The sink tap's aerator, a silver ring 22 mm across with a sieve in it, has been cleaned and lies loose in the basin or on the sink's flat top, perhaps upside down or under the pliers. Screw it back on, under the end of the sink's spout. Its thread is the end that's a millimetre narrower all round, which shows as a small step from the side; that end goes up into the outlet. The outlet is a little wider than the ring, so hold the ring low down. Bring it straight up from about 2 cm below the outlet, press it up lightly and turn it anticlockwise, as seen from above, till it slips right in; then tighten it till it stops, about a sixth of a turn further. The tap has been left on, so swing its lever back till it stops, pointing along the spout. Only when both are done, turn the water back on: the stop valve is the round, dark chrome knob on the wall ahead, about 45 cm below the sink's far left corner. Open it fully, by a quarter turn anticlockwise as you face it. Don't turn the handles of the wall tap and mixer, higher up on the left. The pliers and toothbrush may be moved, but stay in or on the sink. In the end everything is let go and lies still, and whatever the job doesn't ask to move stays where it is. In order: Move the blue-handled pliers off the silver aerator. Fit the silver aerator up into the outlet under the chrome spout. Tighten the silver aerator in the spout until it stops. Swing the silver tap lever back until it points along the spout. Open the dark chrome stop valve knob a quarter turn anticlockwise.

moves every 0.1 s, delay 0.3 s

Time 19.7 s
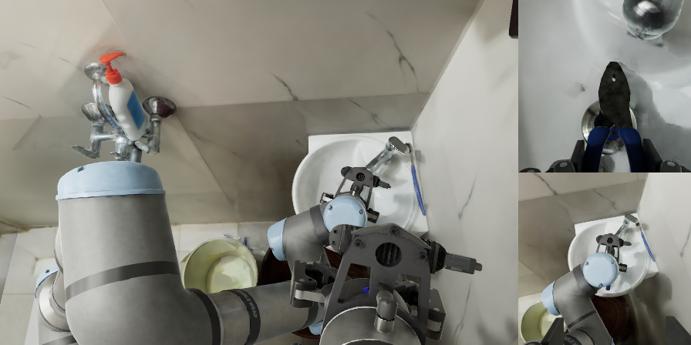C567 R518620267512587548597499477087 L534739323515592536593500462054

L510504502501468500490
L509505503501470501490
L509506503500472501490
L507506503500475501490
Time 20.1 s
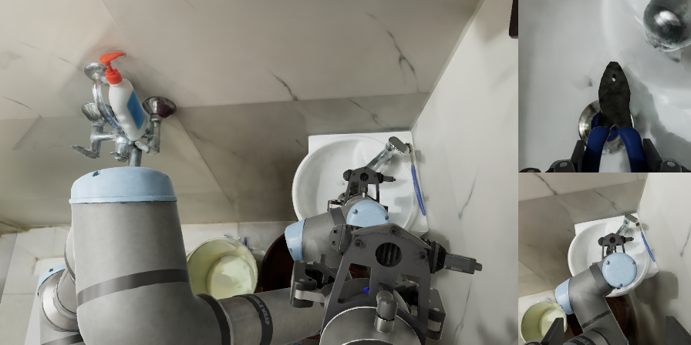C567 R518620267512587548597499477087 L536739322505592538599500488054

L506506503500478500490
L505506503500481500490
L504506503500483500490
L504506503500485500490
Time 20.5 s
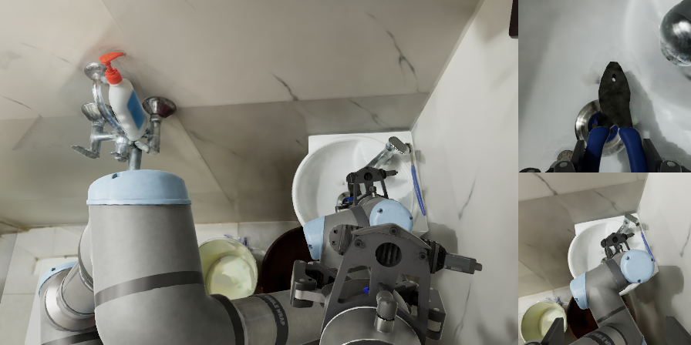C567 R518620267512587548597499477087 L538740323495592539599500512054

L503505503500488500490
L502505503500491500490
L501506502500494500490
L501506501500497501490
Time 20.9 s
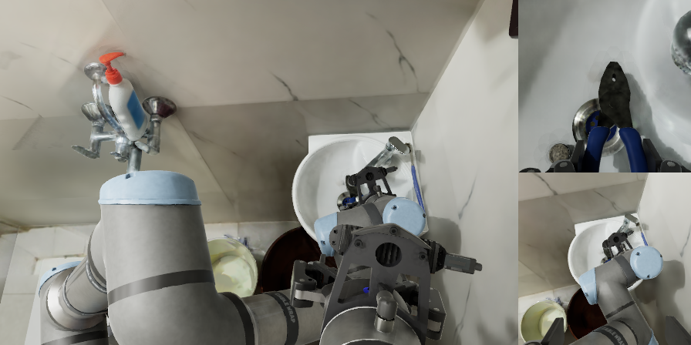C567 R518620267512587548597499477087 L539741324490592538596500527054

L500506501
L500506501
L500506500
L500505500
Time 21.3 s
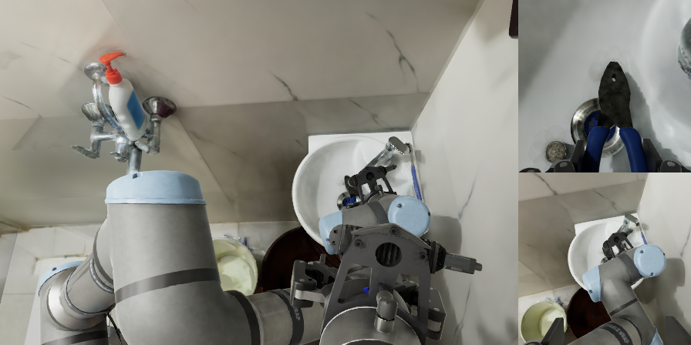C567 R518620267512587548597499477087 L540742324488592537595500532054

L500505500
L500505500
L500505500
L500505500
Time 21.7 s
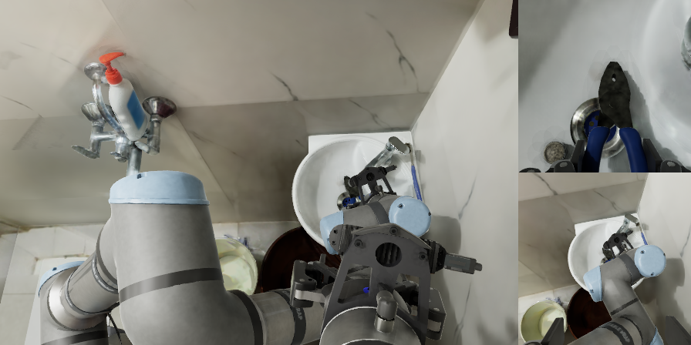C567 R518620267512587548597499477087 L540743324487592537595500532054

L500506500
L500505500
L500504500
L500503500
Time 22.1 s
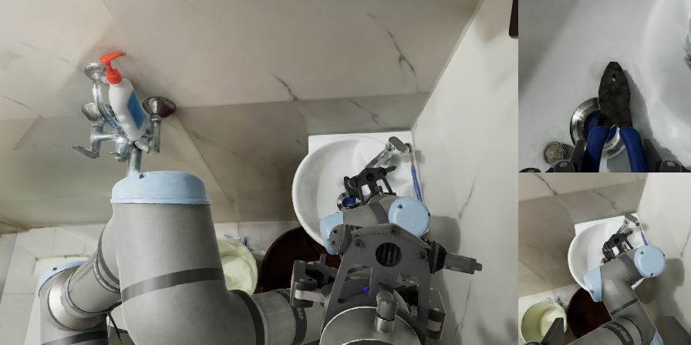C567 R518620267512587548597499477087 L540744324487592537595500532054

L500502500
hold
hold
hold
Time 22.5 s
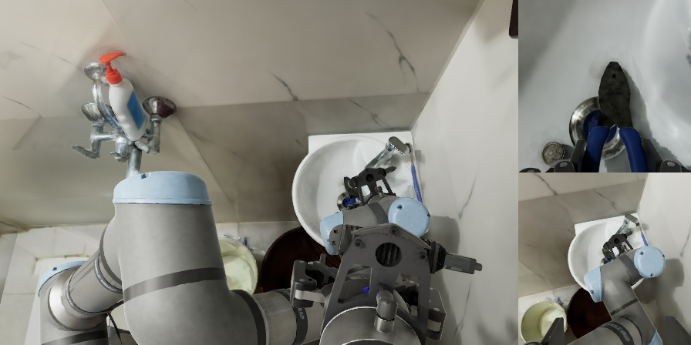C567 R518620267512587548597499477087 L540745324487592537595500532054

hold
hold
L500500500500500500516
L500500500500500500516
L500500500500500500516
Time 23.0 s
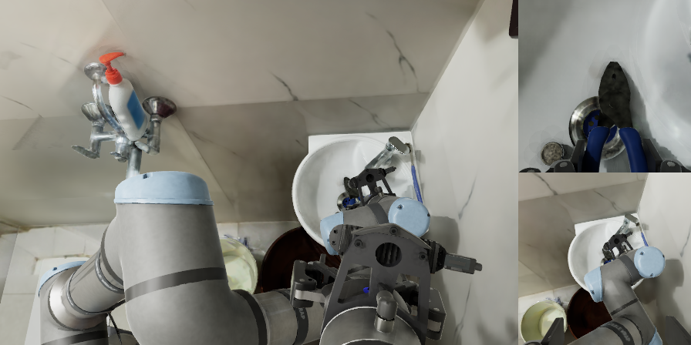C567 R518620267512587548597499477087 L540745324487592537595501532054

L500500500500500500516
L500500500500500500511
hold
hold
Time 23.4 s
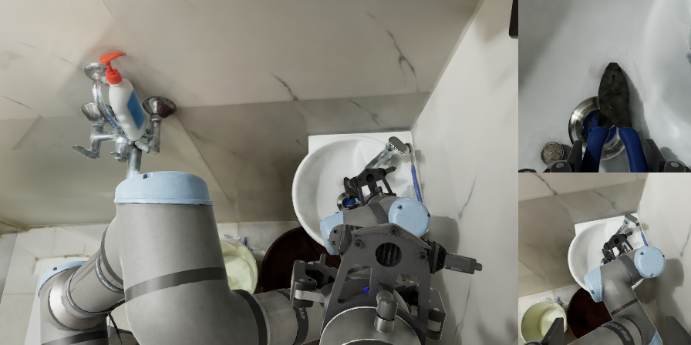C567 R518620267512587548597499477087 L540745324487592537595501532064

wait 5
L500494498
L501489497
L501485496
L502480495
L502477494
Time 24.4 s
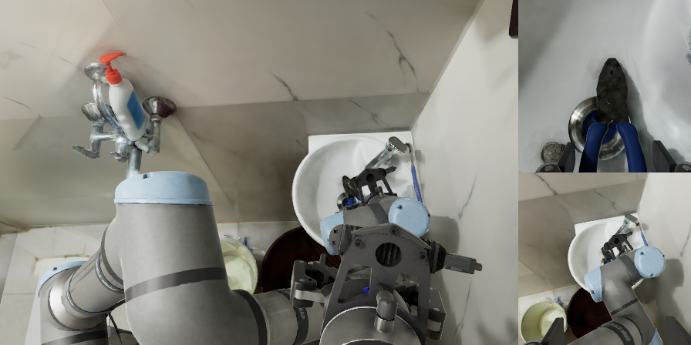C567 R518620267512587548597499477087 L540745324487592537595501532070

L502476494
L502475494
L502474494
L502476494
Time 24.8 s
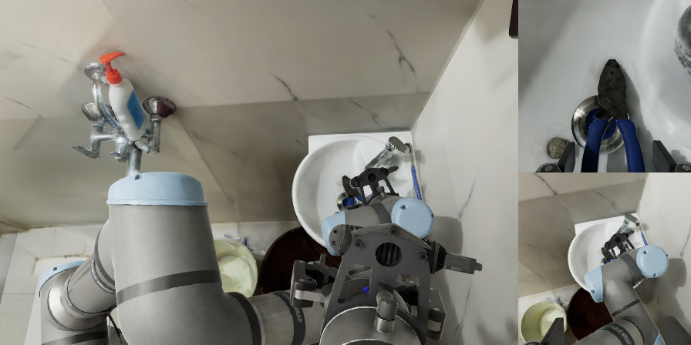C567 R518620267512587548597499477087 L540741323487592537595501532070

L503476494
L503475494
L504475494
L504474493
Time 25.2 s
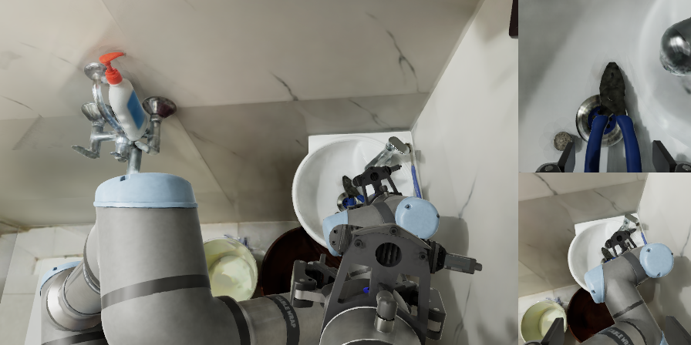C567 R518620267512587548597499477087 L540736322486592537595501532070

L503474493
L503475494
L502481495
L502487497
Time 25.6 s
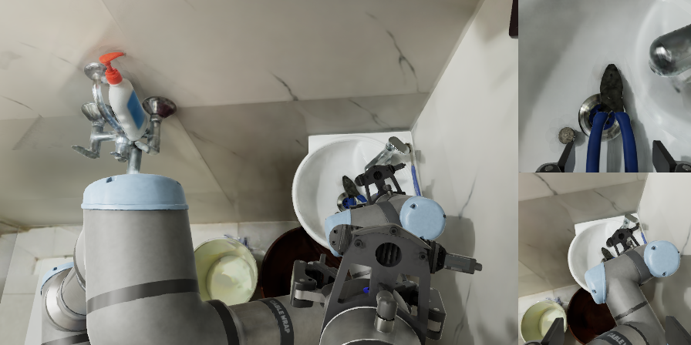C567 R518620267512587548597499477087 L541731320486592537595501532070

L502492498
L501495499
L501496500
L501497500
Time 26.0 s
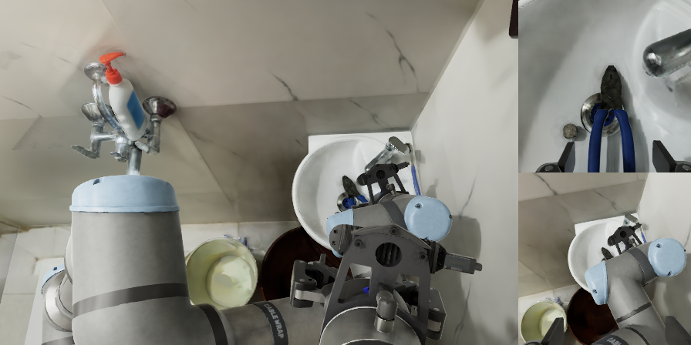C567 R518620267512587548597499477087 L541726319486592537595501532070

L501497500
L501498500
hold
hold
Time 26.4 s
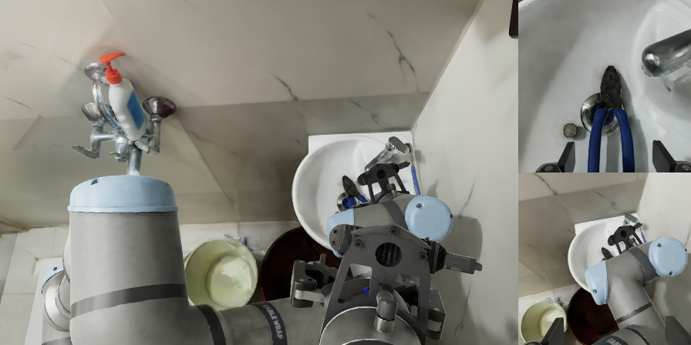C567 R518620267512587548597499477087 L541725319487592537595501532070

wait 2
L499501501
L497501503499502499500
L493502506498504498500
L489503510496507496500
L484504514495510494500
L479504518494513493500
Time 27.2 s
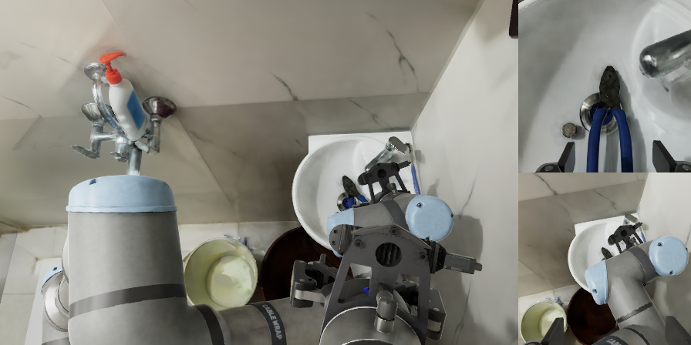C567 R518620267512587548597499477087 L542725319487592537595500532070

L474503521494516491500
L470501524494520489500
L465498525495523487500
L461494526497526486500
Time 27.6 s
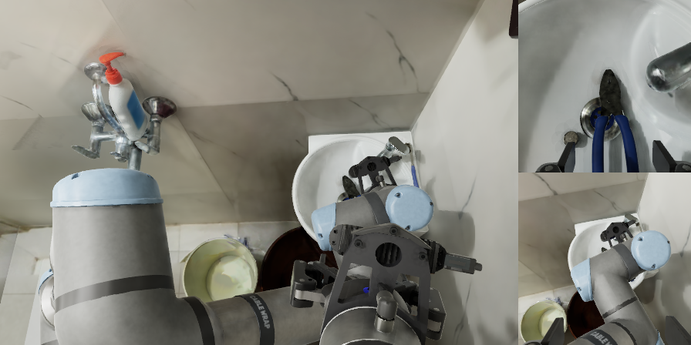C567 R518620267512587548597499477087 L538726322494594534597497525070

L456489526500528484500
L451484525503530483500
L447478523507532482500
L442472521511533481500
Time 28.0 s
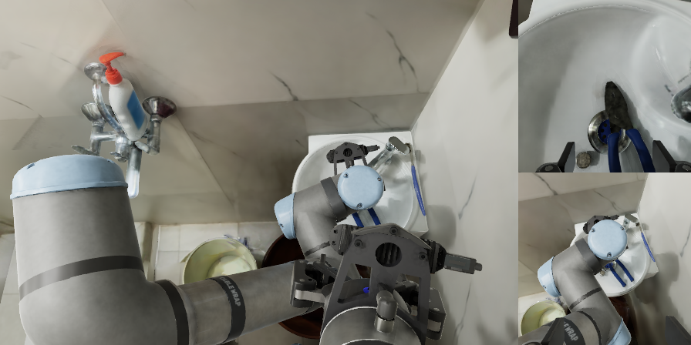C567 R518620267512587548597499477087 L531725328509595529599488508070

L439466517515534481500
L435460512519534482500
L432455507523534483500
L430451501527533484500
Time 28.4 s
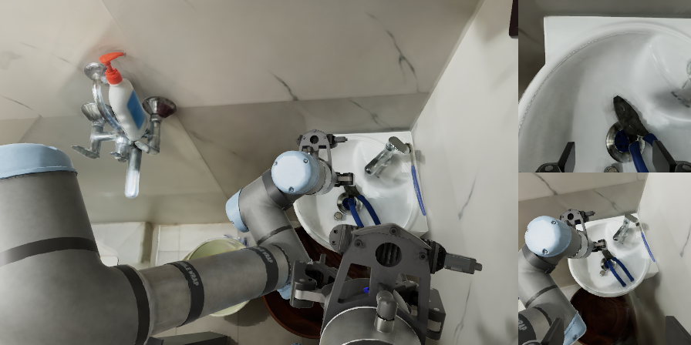C567 R518620267512587548597499477087 L519721334531591528595474482070

L429448496530531485500
L429447490532529486500
L430447485533526488500
L432448481534524490500
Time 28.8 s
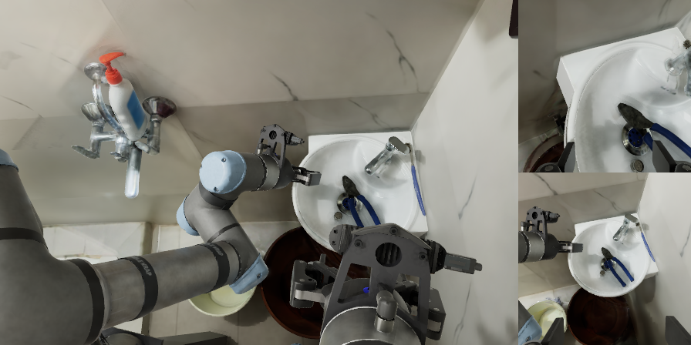C567 R518620267512587548597499477087 L503710336552580531580466451070

L436450478533521492500
L441454476531518493500
L448459476529515495500
L456465478525512496500
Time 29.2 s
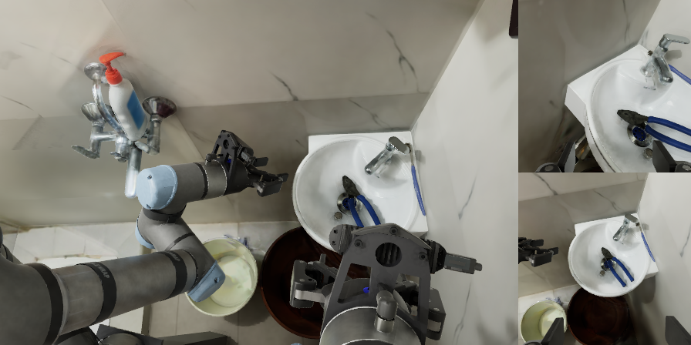C567 R518620267512587548597499477087 L487698334568564536563475427070

L464472481520510497500
L474479485515507498500
L483487490510504499500
L490493494506502500500
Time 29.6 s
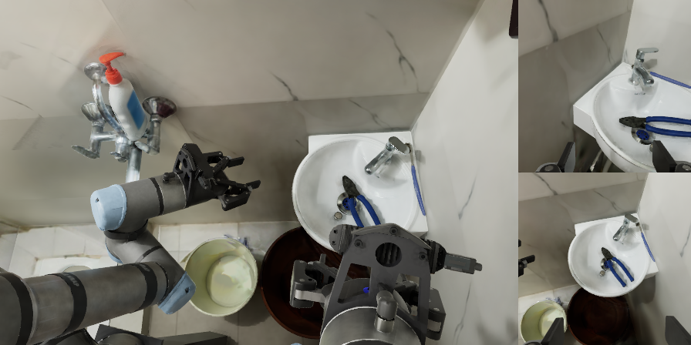C567 R518620267512587548597499477087 L474687328576551540551491415070

L495497496503501500500
L497499498
hold
hold
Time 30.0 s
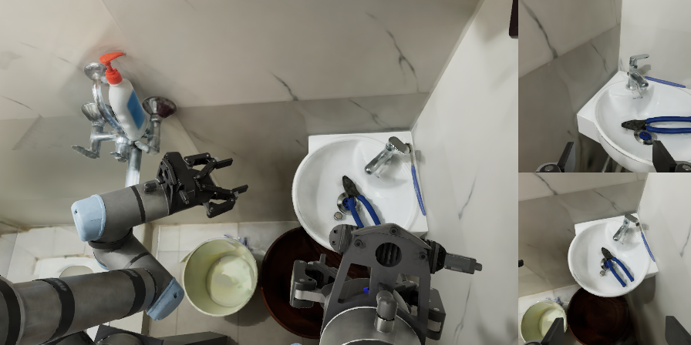C567 R518620267512587548597499477087 L469683326578546542547499412070

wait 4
R502501502
R508503507499502501500
R518507515498504502500
R529514526497507503500
R539522538495510504500
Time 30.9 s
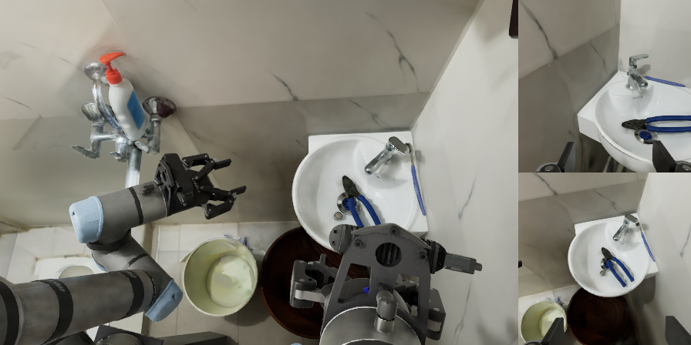C567 R518620267512587548597499477087 L469683325579545542547500412070

R547532550494512504500
R552543561493515504500
R554556571493517504500
R552571579493520504500
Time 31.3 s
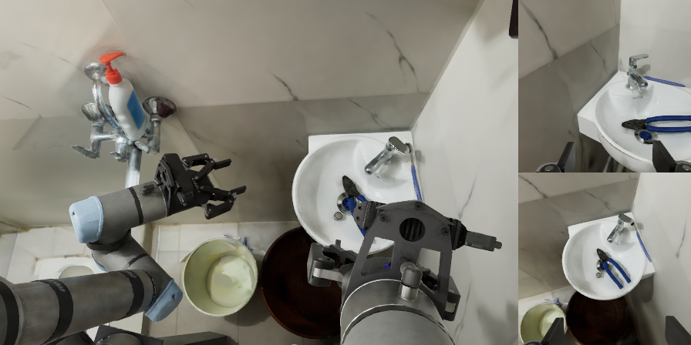C567 R524622272513588545596500472087 L469683325579545542547500412070

R547586585493521503500
R533571566494517502500
R526582567494518501500
R517593566495519500500
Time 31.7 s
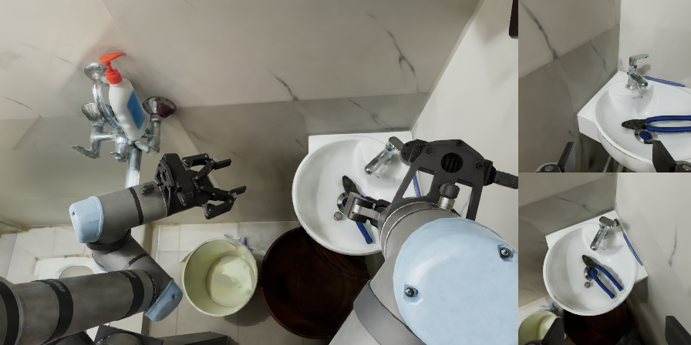C567 R537634288515591538591501459087 L469683325579545542547500412070

R510610568495521498500
R505591553496517498500
R497601550497518497500
R490608544498519496500
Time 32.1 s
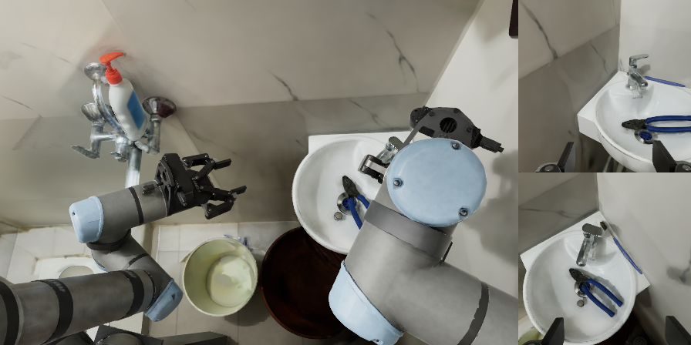C567 R545654306520593531584500445087 L469683325579545542547500412070

R482621539499521495500
R483597528500516496500
R478601520501517495500
R474601512502516494500
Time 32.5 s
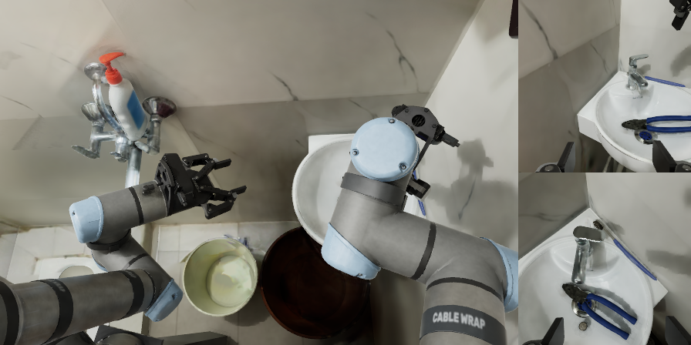C567 R545678319526593524574497433087 L469683325579545542547500412070

R470606505502517493500
R468606498503517493500
R468600490504516493500
R470588485504514493500
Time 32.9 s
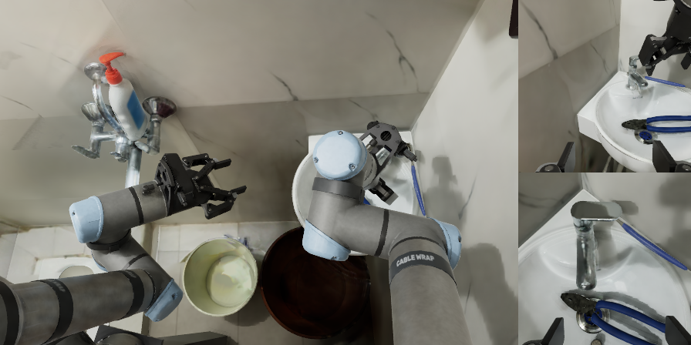C567 R540703325533592520563494423087 L469683325579545542547500412070

R474574482504512494500
R479559483504509495500
R485542486503507496500
R490527490502504497500
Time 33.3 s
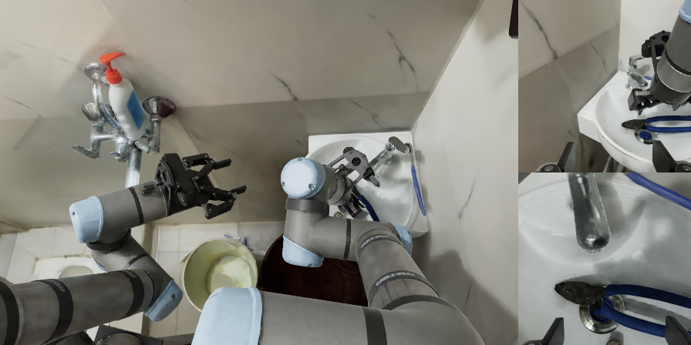C567 R533727324541589518552493415087 L469683325579545542547500412070

R494515494501503498500
R497508496
R498504498
R499502499
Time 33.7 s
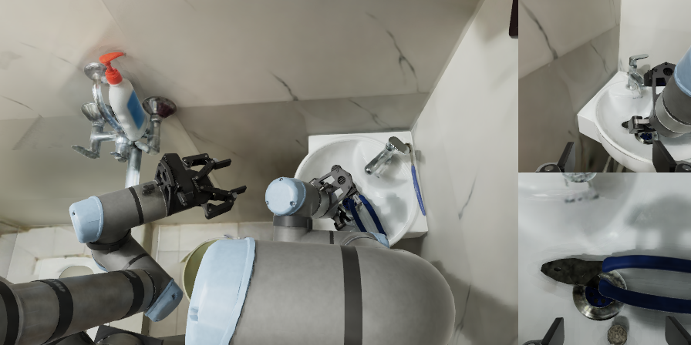C567 R529739321545587517546494411087 L469683325579545542547500412070

hold
hold
hold
hold
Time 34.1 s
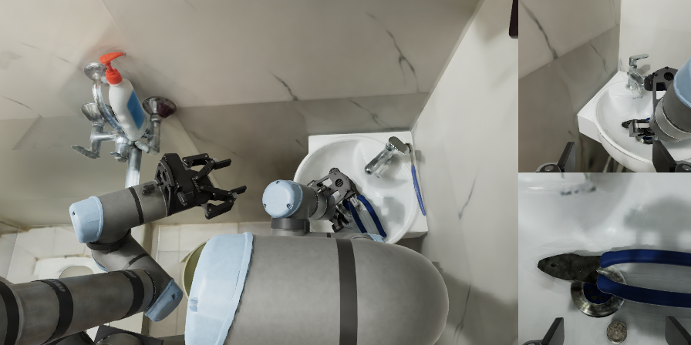C567 R528740320546587517545494411087 L469683325579545542547500412070

hold
R500503499500499500478 L500500500500500500467
R500505498500499500478 L500500500500500500467
R500508497500499500478 L500500500500500500467
R500507497
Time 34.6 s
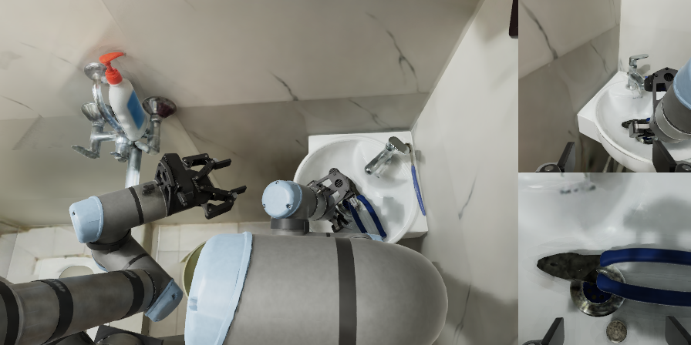C567 R528740320546587517545493411087 L469683325579545542547500412070

R500508497500500500469 L500500500500500500481
R501507497500500500478 L500500500500500500495
R501507497499500500478
R501507497499500500478
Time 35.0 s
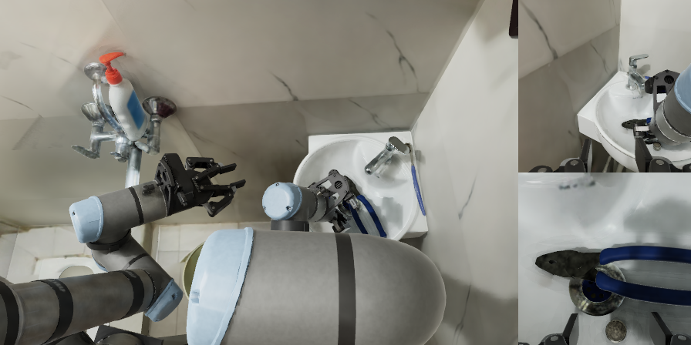C567 R528741320546587517545493411065 L469683325579545542547500412039

R501506498499500500490
R501506498
R501506498
R500505499
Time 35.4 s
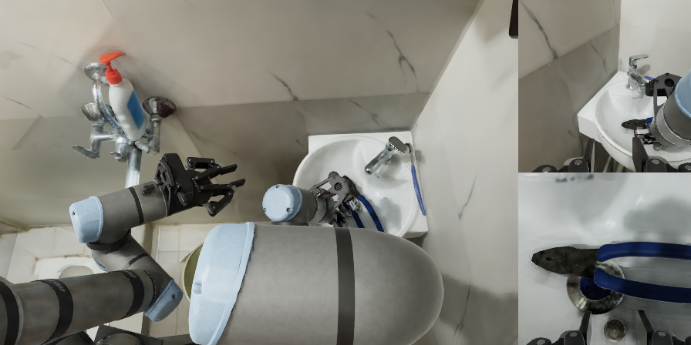C567 R528743319546587517546493411043 L469683325579545542547500412037

R500505499
R500505499
R500505499
R500504499
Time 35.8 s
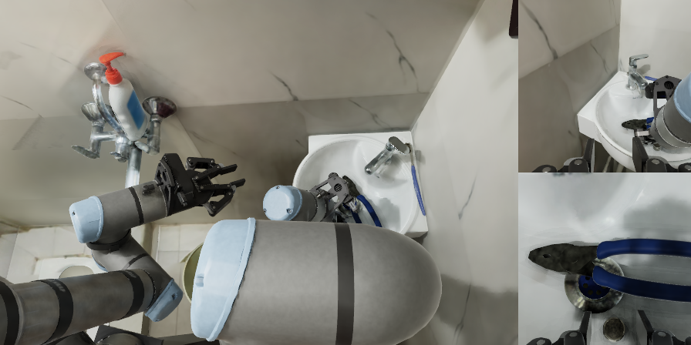C567 R528744319546587517546493411043 L469683325579545542547500412037

R500503499
R500503499
R500503499
R499504499
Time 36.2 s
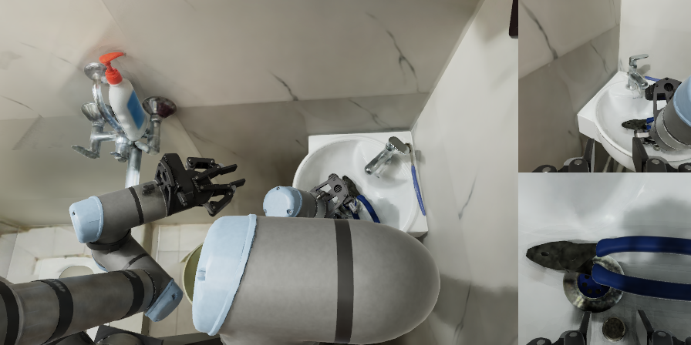C567 R528746318546587517546493411043 L469683325579545542547500412037

R499504499
R499504499
R500504499
R500503499
